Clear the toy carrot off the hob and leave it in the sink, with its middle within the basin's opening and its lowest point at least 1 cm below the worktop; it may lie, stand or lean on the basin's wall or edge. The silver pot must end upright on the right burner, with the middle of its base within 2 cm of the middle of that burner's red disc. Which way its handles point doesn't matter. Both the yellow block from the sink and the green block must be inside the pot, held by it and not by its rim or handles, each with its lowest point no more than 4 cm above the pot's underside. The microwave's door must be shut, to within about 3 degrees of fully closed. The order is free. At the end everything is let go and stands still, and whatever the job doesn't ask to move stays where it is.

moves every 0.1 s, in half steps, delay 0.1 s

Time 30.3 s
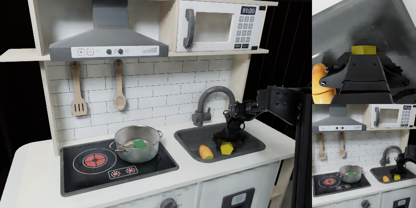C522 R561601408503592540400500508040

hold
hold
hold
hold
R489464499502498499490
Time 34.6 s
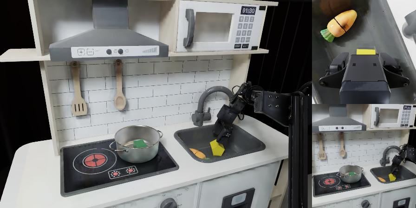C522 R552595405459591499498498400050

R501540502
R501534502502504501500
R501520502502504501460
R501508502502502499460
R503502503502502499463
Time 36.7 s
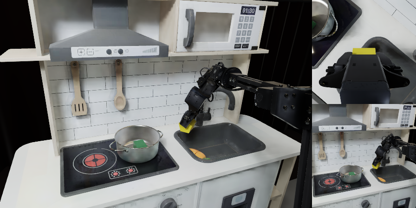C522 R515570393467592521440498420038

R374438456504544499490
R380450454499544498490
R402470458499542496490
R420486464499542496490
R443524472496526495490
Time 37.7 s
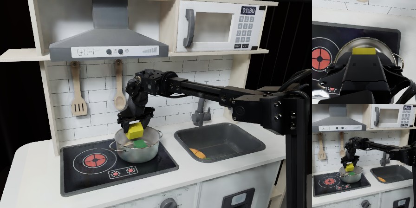C522 R487578384482592535411500454038

R499536498
R499526498
R498510499
hold
hold
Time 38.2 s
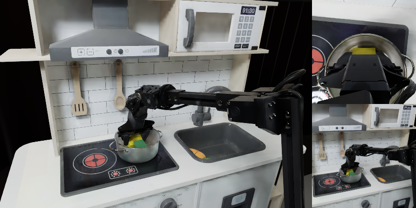C522 R487582384482592535411500454038

hold
R499498498502500499514
R499498498502500499511
R499500498502498499509
hold
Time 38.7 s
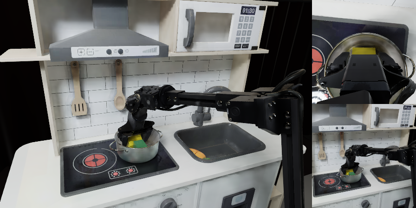C522 R487583384482592536411501454048

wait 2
R503462495501500504500
R508424490
R520412474
R529408463
R553438444
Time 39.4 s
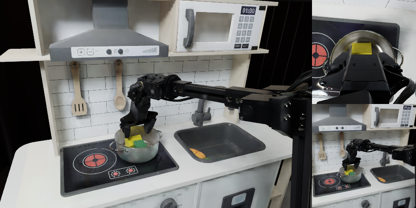C522 R492569379483591537411502455048

R572466429
R574480428496500501500
R564480437
R544482457
R531488469
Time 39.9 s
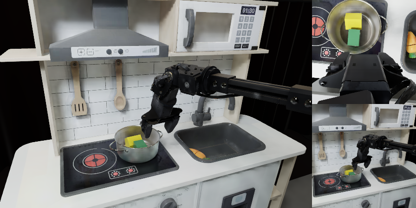C522 R504565365482591537411501453048

R516494483
R506496490
R503498495
R503500495
R503500495
R501500496
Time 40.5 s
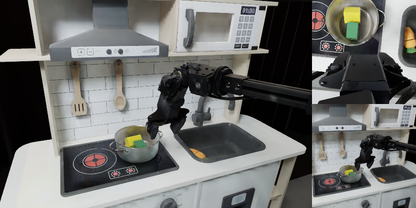C522 R505564364481591536412501453048

hold
hold
hold
hold
hold
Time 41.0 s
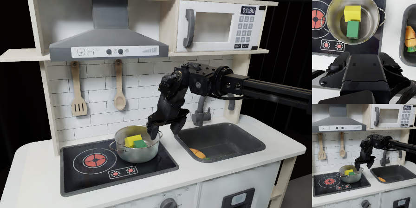C522 R506564363481592536412500453048

hold
hold
hold
hold
hold
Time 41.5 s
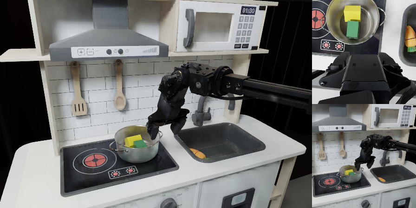C522 R506564363481592536412500453048

hold
hold
hold
hold
hold
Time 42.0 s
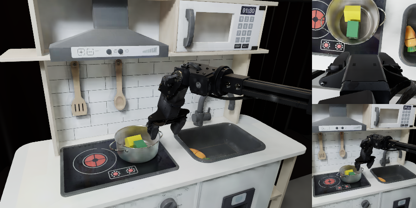C522 R506564363481592536412500453048

done
